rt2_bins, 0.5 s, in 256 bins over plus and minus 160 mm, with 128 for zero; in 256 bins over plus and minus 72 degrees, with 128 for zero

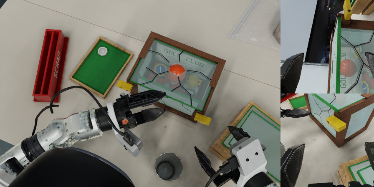R 275 -120 109, 48 77 -42, 85 -53 -1, 83. L 288 15 127, 68 -73 3, -5 -9 -99, 83. Camera 99 -34 681, 32 17 -93, 46 -89 0

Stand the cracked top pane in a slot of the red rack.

0 128 128 128 128 128 128 0 133 123 126 134 125 126 0
